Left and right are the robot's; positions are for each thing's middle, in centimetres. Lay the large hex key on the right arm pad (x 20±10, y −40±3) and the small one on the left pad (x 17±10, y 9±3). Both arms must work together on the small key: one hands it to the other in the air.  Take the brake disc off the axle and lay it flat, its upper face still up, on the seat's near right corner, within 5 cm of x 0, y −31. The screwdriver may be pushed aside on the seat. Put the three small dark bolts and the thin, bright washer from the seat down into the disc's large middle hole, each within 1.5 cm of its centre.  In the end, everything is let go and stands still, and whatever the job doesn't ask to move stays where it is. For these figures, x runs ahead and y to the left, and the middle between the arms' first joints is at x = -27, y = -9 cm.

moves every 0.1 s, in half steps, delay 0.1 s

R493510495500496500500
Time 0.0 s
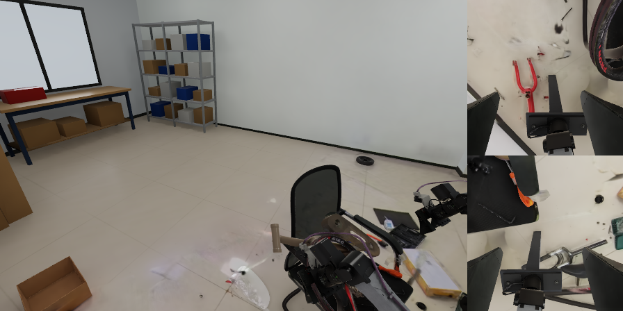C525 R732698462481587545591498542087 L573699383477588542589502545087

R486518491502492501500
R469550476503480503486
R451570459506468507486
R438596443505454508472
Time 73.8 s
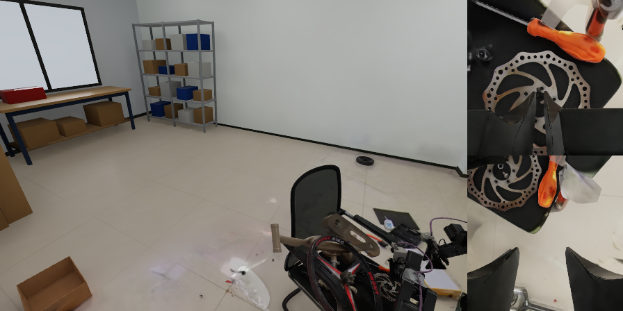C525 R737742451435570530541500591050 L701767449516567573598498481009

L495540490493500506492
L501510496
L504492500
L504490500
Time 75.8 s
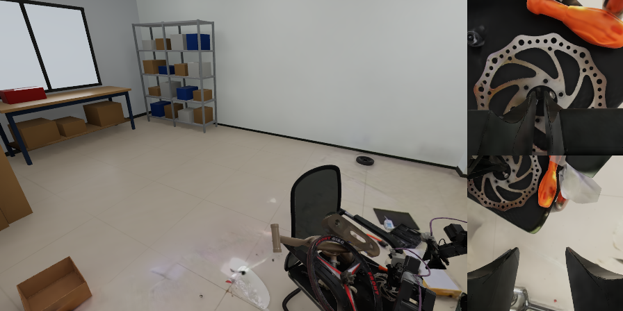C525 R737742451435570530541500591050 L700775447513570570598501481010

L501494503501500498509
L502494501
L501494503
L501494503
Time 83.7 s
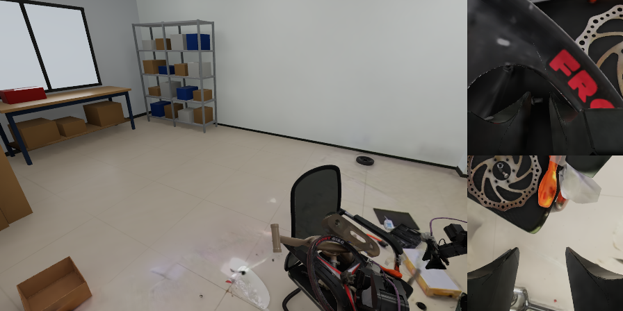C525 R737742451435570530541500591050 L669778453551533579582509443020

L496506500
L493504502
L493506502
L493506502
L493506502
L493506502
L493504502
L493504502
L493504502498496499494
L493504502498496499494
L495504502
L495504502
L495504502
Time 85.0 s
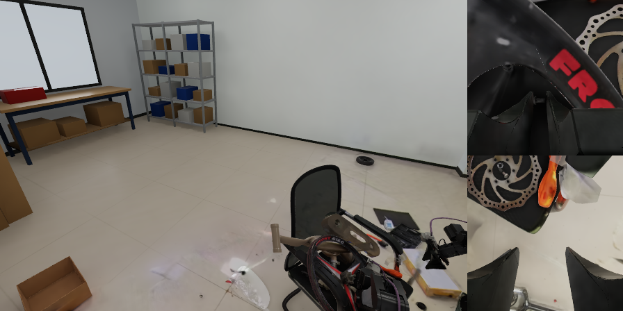C525 R737742451435570530541500591050 L669778453551534579582509443014

L495504502
L495504502
L495504502
L495504502
L495504502
L495504502
L495504502
L495504502
L495504502
L499466515507498498500
L502430529517498495500
L507426528515498499500
L509424527516500502500
L510426525516500504500
L511430521516502504500
L511426523517502500500
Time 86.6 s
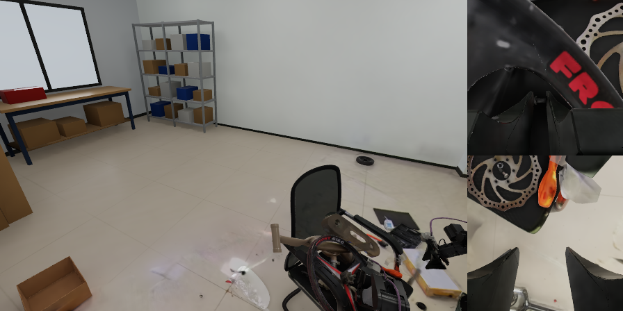C525 R737742451435570530541500591050 L669778454550536579582510444014

L512420524518504498500
L509464510511504500500
L503506497503504503500
L503504497
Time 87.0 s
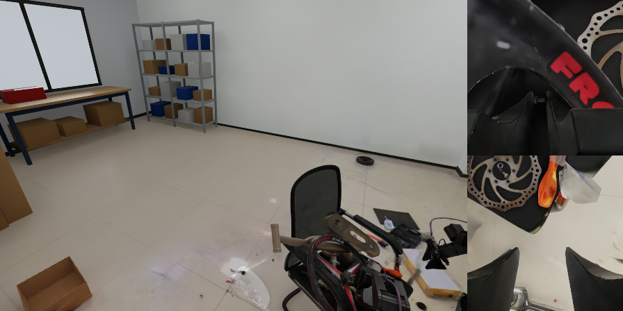C525 R737742451435570530541500591050 L669778454549537579582511444014

L503502497
L503502497
L504502495
L504502495
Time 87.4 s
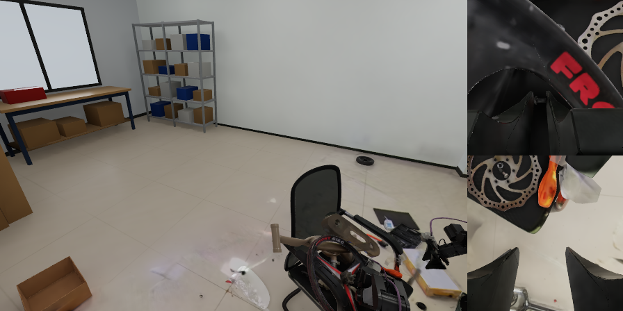C525 R737742451435570530541500591050 L669778454549537579582512444014

L502502494
L502502494
L503502497
L503502497
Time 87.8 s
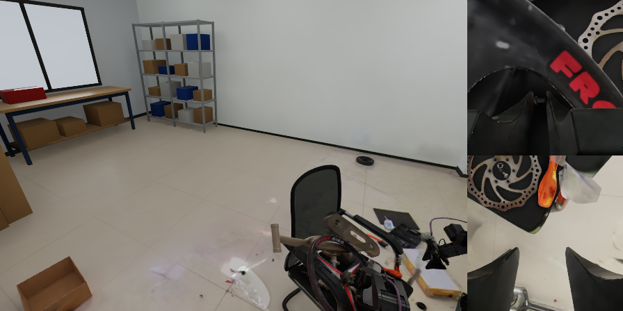C525 R737742451435570530541500591050 L669778454549536579582513444014

L503502497
L501502496
hold
L501502498498500499486
L501502498498500499486
L501502498498500499489
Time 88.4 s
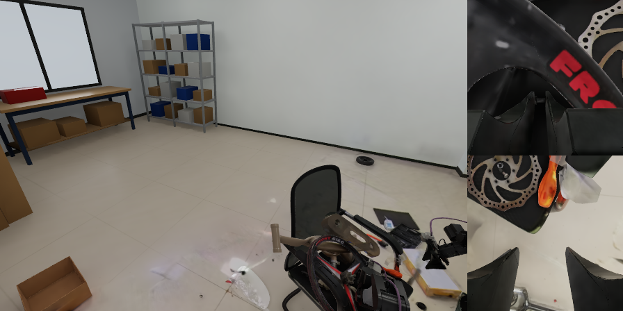C525 R737742451435570530541500591050 L669778454549536579581513444012

L501502498498500499489
L501502498498500499489
L503476503503500497490
L503450510508500496490
L500440504510500495490
L500430500512498496490
L500428494509498493490
L499426491507496492490
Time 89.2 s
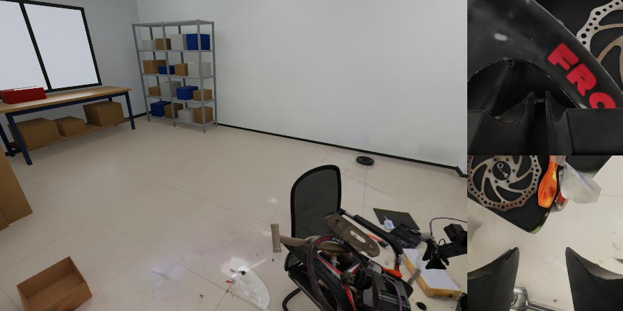C525 R737742451435570530541500591050 L668778452549537579581513443012

L490422498510494491490
L479416505512492490490
L468408501512488490490
L459400495510484489490
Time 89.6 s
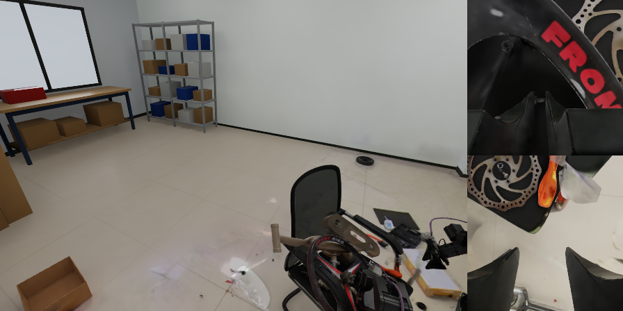C525 R737742451435570530541500591050 L666778447548541578582511444012

L481386482509480488490
L508378473509480486490
L542360486511474483490
L574348496512472479490
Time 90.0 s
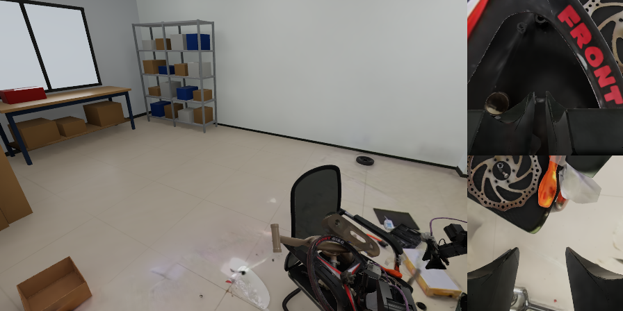C525 R737742451435570530541500591050 L662770439540545580587508451012

L600358507508468477490
L616360526510464474490
L624406540505462476490
L623462548498460482490
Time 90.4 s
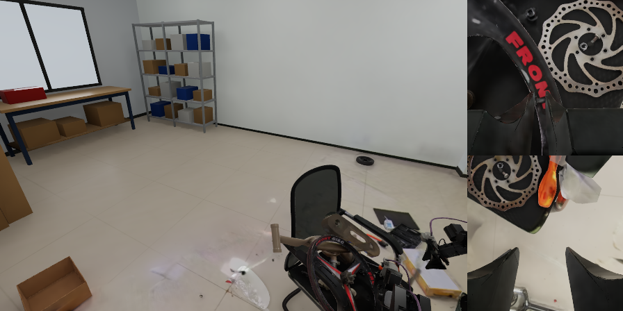C525 R737742451435570530541500591050 L680761436533550580592504460012

L605506552492462486490
L586516549492464486490
L570486554503470482490
L562462557510474480490
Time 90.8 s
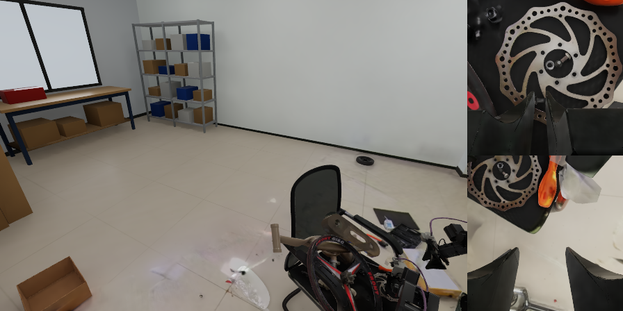C525 R737742451435570530541500591050 L693774439520561577596502473012

L550456549511480483490
L541462539510484485490
L535462532514490486490
L532458529516492485490
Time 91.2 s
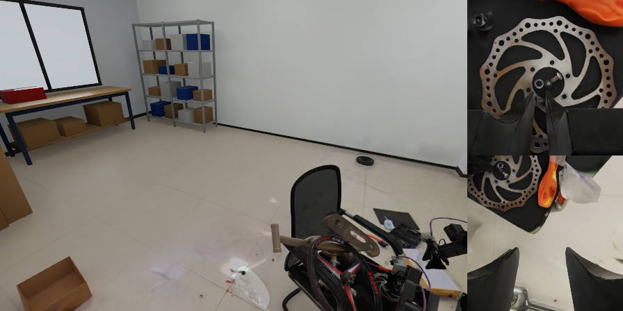C525 R737742451435570530541500591050 L696776442516562577598501480012

L530454528516496487490
L527456525514498490490
L520470516511500493490
L514486509508500496490
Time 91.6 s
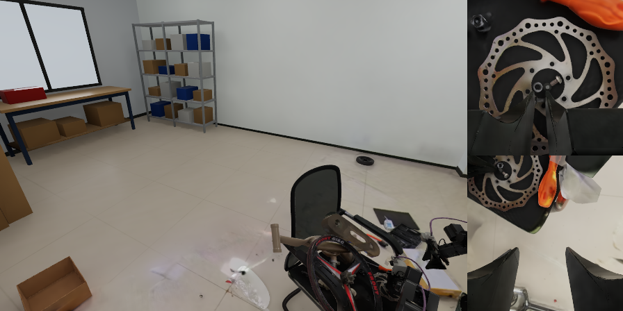C525 R737742451435570530541500591050 L697777443515560578598500481012

L512486507508500496490
L512484507508500496490
L512484507505500498490
L511486504505500498490
